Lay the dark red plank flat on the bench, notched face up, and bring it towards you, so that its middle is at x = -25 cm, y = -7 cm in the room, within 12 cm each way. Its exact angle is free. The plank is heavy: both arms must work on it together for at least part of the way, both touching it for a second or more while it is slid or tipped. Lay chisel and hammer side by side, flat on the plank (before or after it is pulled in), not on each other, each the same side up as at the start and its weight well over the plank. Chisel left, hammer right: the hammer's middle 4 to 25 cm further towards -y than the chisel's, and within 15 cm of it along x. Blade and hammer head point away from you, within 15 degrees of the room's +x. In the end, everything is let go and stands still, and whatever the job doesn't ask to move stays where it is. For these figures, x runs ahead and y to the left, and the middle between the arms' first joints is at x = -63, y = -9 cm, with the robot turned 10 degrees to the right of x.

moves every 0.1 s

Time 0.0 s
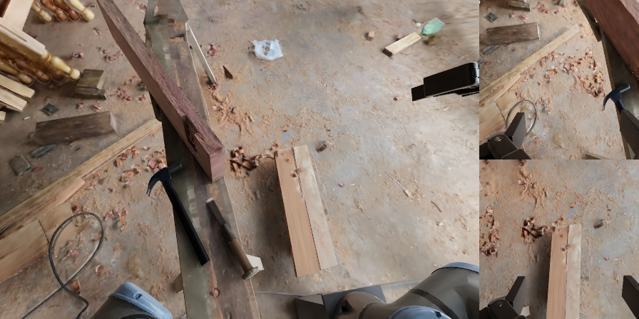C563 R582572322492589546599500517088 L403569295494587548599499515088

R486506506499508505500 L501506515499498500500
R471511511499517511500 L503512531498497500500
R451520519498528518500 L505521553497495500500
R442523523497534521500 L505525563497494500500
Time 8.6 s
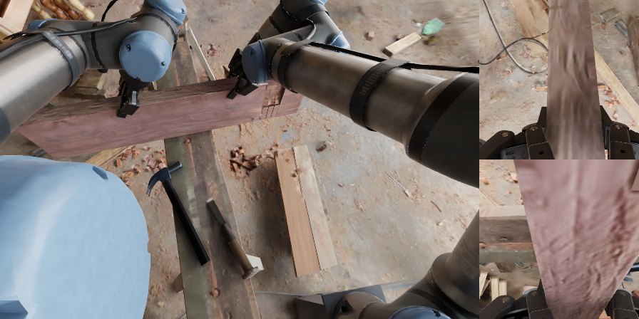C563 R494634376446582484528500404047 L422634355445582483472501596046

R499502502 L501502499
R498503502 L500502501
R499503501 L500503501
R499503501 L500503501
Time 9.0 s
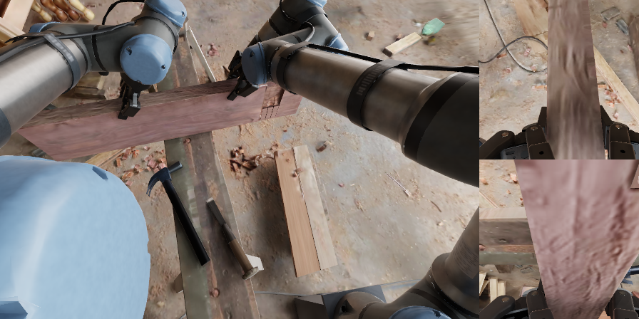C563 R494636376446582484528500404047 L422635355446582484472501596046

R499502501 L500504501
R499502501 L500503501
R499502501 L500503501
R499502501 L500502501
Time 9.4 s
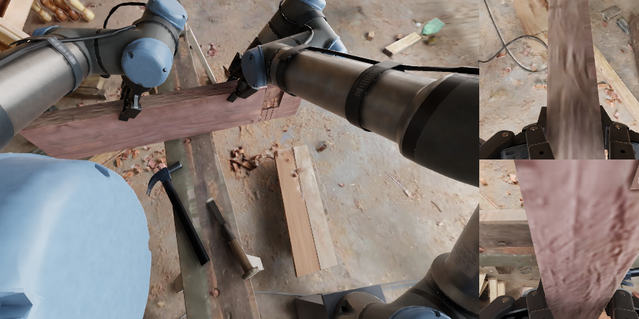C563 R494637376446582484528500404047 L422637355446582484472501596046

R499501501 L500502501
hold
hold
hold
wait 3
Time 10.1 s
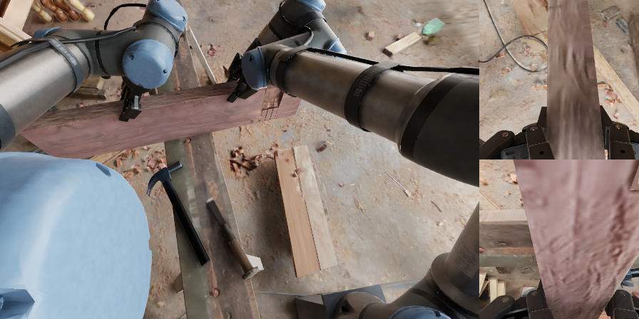C563 R494637376445582484528500404047 L422637355445582484472501596046

R499499500500500500540 L500499501501500500540
R499499500500500500540 L500499501501500500540
R512498504499500501540 L485498497503500491540
R526499507499500502533 L471498491505500481532
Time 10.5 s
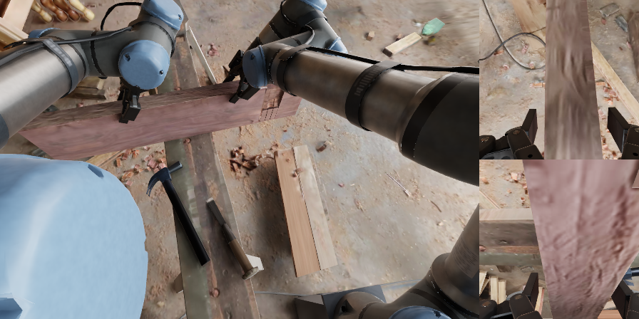C563 R496637377444582484528500404073 L419637354450586486472500596075

R547497512498500504521 L450496485509500468519
R557497514498500504509 L442495483511500461506
R565495516498500505500 L435494482512500457500
R564495517498500505500 L436494483512500457500
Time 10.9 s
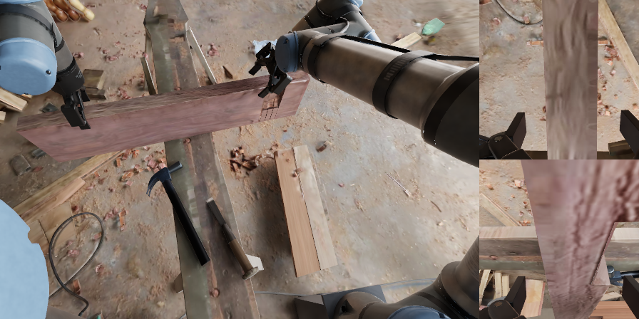C563 R516634383440578483529501404088 L398635348496600499472500596087

R565497517498500506500 L441495483512500458500
R565498517497500507500 L445495484512500458500
R564500517496500511500 L451497486512500457500
R564501517495500515500 L453499488512500457500
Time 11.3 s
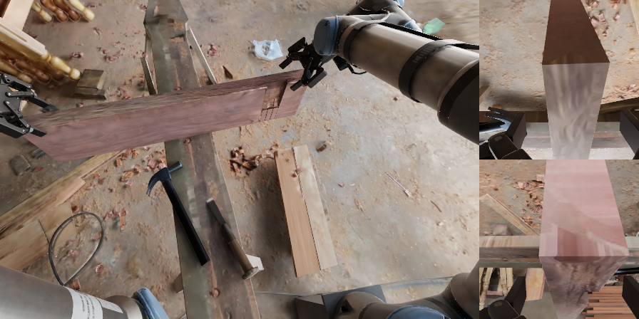C563 R539633390431569480529501404088 L379633342548586514472500596087

R554510514493500523500 L460504490512500457500
R545517511491500530500 L465507491512500457500
R524528506489500535500 L478518494512500456500
R510532503489500537500 L487526497512499456500
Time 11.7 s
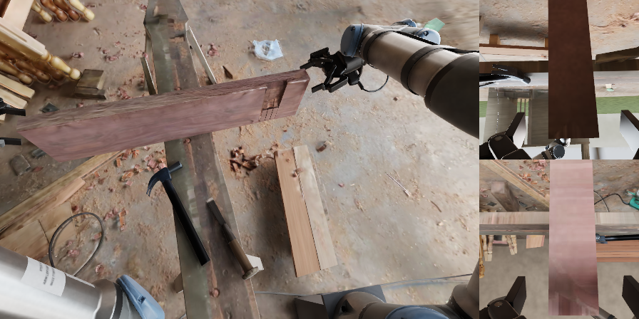C563 R553639394411536474529501404088 L368637339586545525472500596087

R494535498491500531500 L501535501510499461500
R489534496493501525500 L507538503509499466500
R486531495495500516500 L514534504506500477500
R485526495496500510500 L516529505504500486500
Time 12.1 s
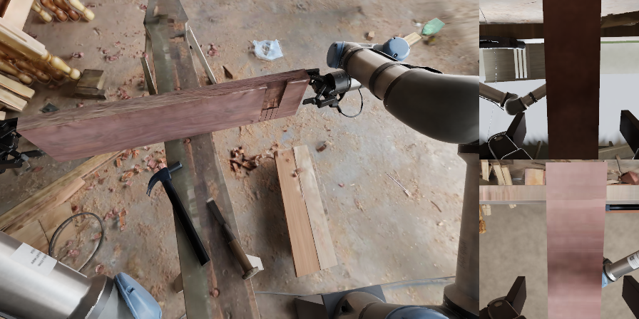C563 R550650393404507472528501404088 L370650340596507528472500596087

R490515496498499504500 L512516504502500495500
R495508497 L506508502
R499502498
R500502498
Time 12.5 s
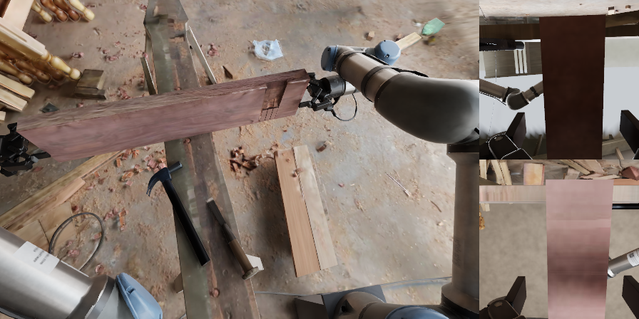C563 R548652392404504472528501404088 L372652340596504528472499596087

R500502498
R500502498
R500501498
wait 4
R500500500500500500460 L500500500500500500460
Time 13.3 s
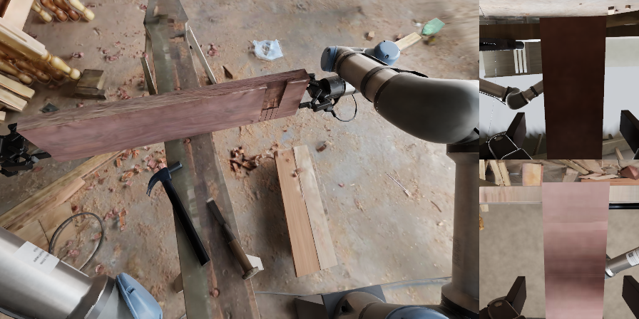C563 R548652392404504472528500404087 L373653340596503528472500596087

R500500500500500500460 L500500500500500500460
R500500500500500500460 L500500500500500500460
R500500500500500500460 L500500500500500500460
R500500500500500500460 L500500500500500500460
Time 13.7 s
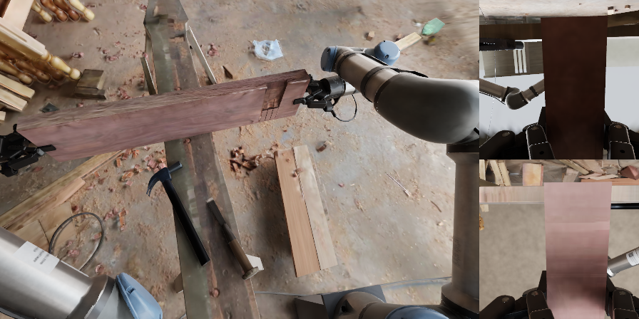C563 R548652392404504472528500404047 L372653341596503529471500596045

R500500500500500500460 L500500500500500500460
R500500500500500500460 L500500500500500500460
R500500500500500500460 L500500500500500500460
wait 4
R500496500 L500496500
R500493500 L500492500
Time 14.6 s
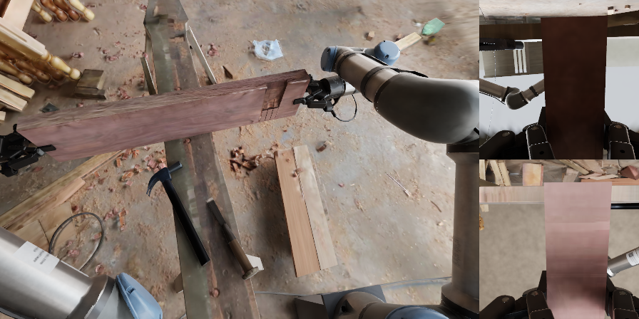C563 R548652392404504472528500404047 L372652341596503529471500596045

R500488500497500500490 L500488500497500499490
R500485500494500499490 L500485500494500498490
R499486500487500496490 L500487500487500496490
R499491500483500494490 L499491499482500495490
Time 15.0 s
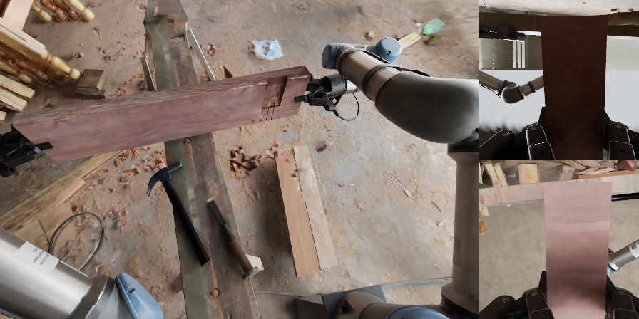C563 R548650391404503471528488405047 L373650340596502528472511595045

R499493500476500493490 L499495499475501494490
R499495500472500492490 L499496498471501493490
R499499500467500491490 L499499498466500491490
R500504499465500490490 L500504498464500490490
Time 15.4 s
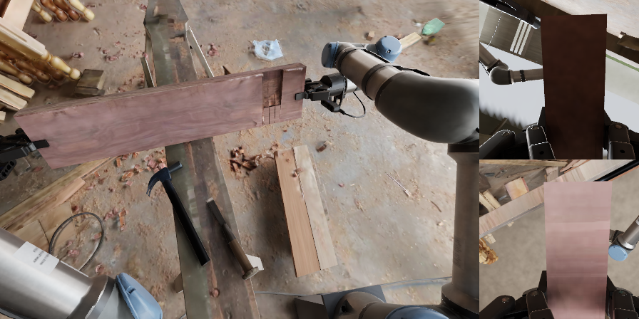C563 R548649391405503470525451416047 L372649340596503527475548584045

R499509499463500489490 L500509498462500489490
R499511499462500489490 L499513498461500489490
R499516499462500489490 L500516498461500489490
R499518500462500489490 L499518498462500489490
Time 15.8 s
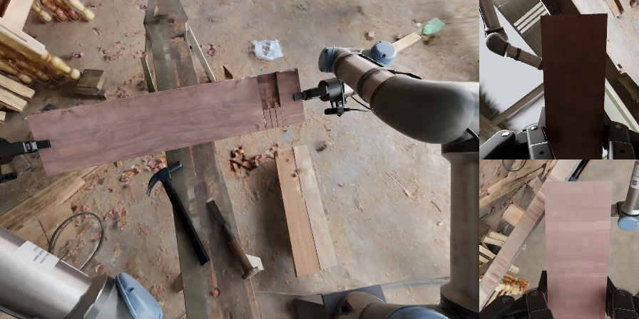C563 R548655390405502469515415449047 L372655339597502526485585551045

R499519500465500490490 L499519498465500490490
R499519500468500491490 L499519498467500491490
R499517500473500492490 L499518498472500492490
R499515501476500493490 L499516499476500493490
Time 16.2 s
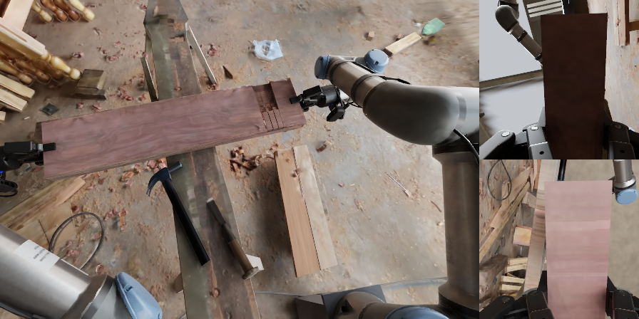C563 R547662390405501468504401487047 L372662338597500526496599513045

R499512501484500495490 L499512499484500495490
R499510501489500497490 L499510500489500497490
R499507501495500499490 L500507500495500499490
R499506501 L500506501
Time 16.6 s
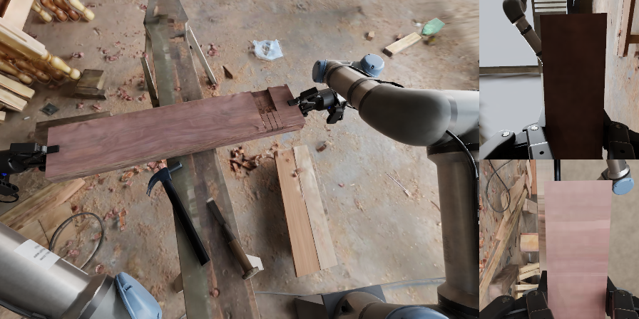C563 R547666390405500468500400500047 L372666338597500526500600500045

R499503501 L500504501
R499502501 L500503501
R499501501 L500502500
R499502501 L500502500
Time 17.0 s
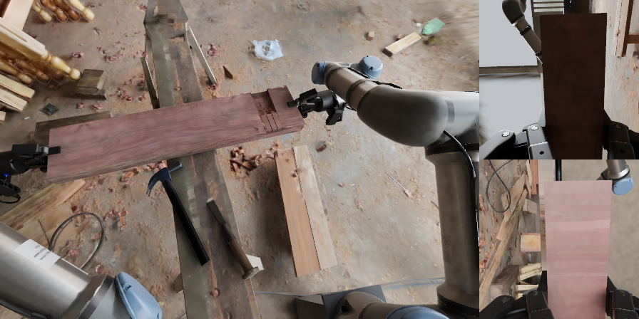C563 R547668390405500468500400501047 L372668338597500526500600500045

R499500501
R499499502
R499498502 L500498501
R500498502 L500498501
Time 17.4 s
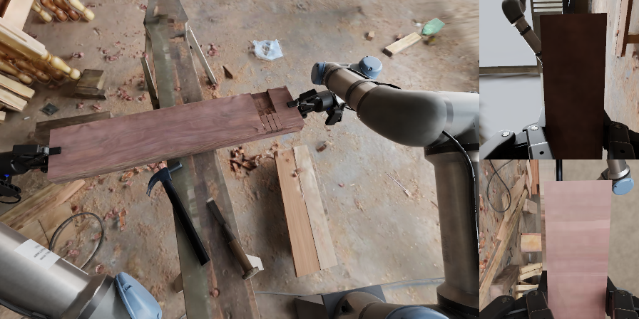C563 R547668390405500468500400501047 L372669338597500526500600500045

R500498501 L500498501
R500498501
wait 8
R500499501501500500526 L500499500500500500527
R500499501501500500526 L500499500500500500527
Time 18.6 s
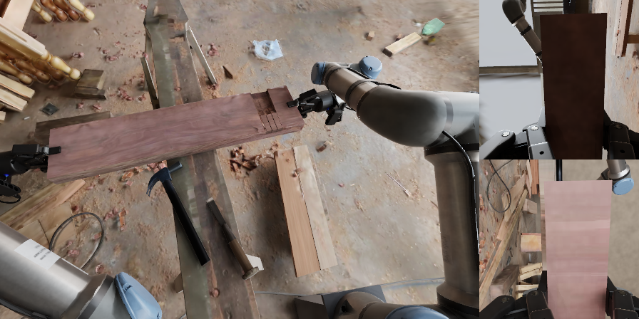C563 R547668390405500468500400500050 L372668338597500526500600500049

R507499503501500500526 L493499498500500500527
R514499504500500500519 L485501497500500501519
R526501507500500500507 L473502493500500500506
R532504508 L467504491
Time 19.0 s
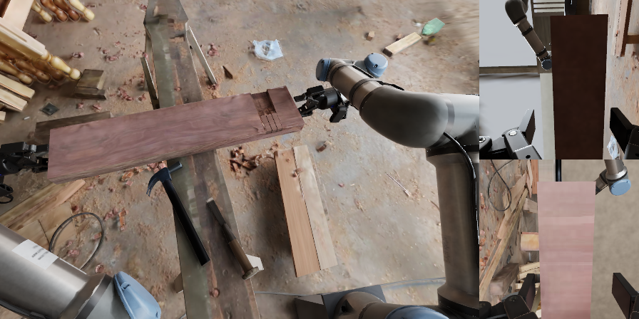C563 R553666393405500468500400499073 L366667337597500525500600500072

R525499504507495501500 L478489487504507504500
R512493497514490502500 L494473484508514509500
R503484490526482504500 L508449478515524514500
R503479488532478505500 L510436474519529517500
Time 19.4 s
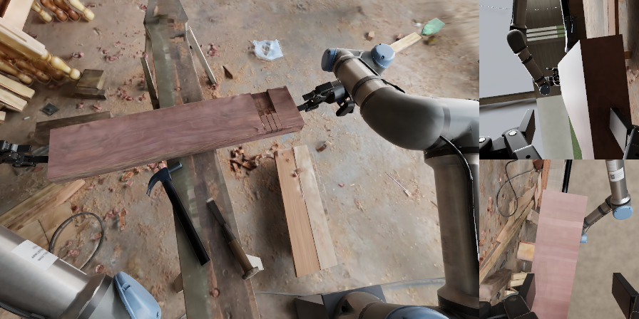C563 R558662392411505455505403478073 L364655330599510506490599513072

R504475487536475507500 L526439467522533518500
R505474488535474507500 L541451464522533517500
R505474488535473508500 L560477464522534516500
R504474488535472509500 L567493466523534515500
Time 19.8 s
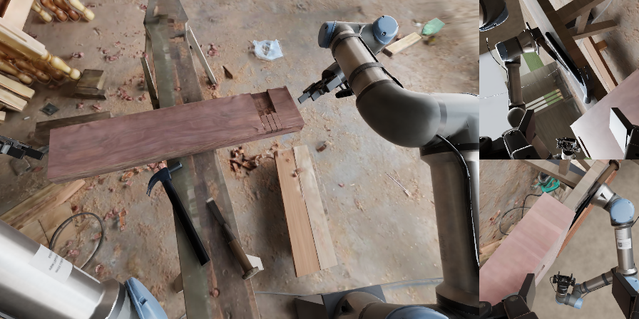C563 R559652387428523434528423443073 L380639318589534471482587545072

R502474486534472510500 L573507468523534514500
R500475485533471510500 L572508469523534512500
R497478481532470509500 L572509470523534511500
R495481479532470509500 L572509470524535511500
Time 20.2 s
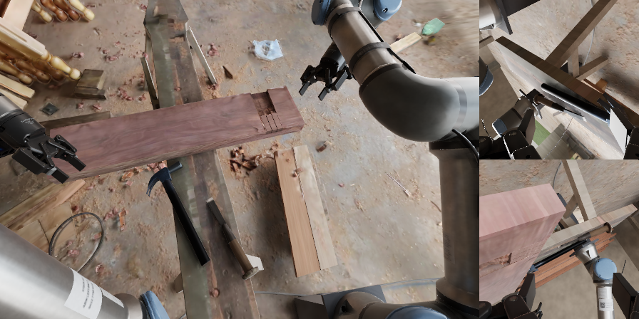C563 R559643381451545426560456433073 L407642307564558451496567574072

R491486476531469509500 L572509470524534510500
R489489475530469509500 L572509471524534509500
R485494474529467509500 L572509471524534508500
R484496474529467508500 L572508472524535507500
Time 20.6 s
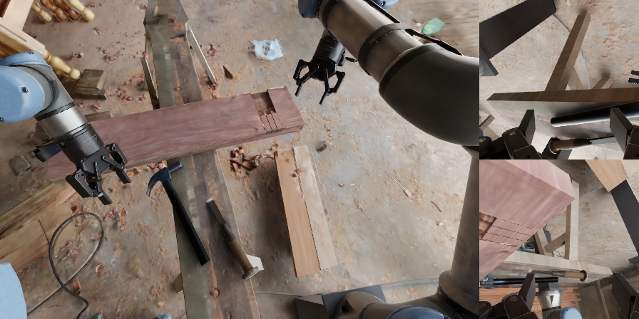C563 R555638372473568432587488453073 L434644296534580450525543587072

R482500475529466508500 L572508472524534506500
R482502475529467507500 L572508473524533505500
R481503475529466506500 L573508472525532504500
R481503474529466505500 L573508473525533504500
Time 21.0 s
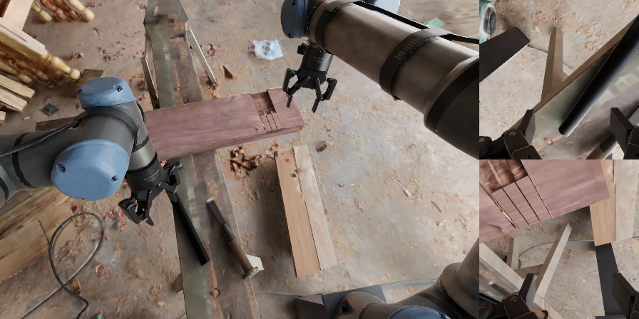C563 R548638363490588454599507493073 L461647286510594469558520579072

R480503474528465504500 L573508473525532503500
R480503474528466503500 L574508473525531502500
R479502474528466502500 L573507473520525501500
R478502473529467501500 L571507474516519501500
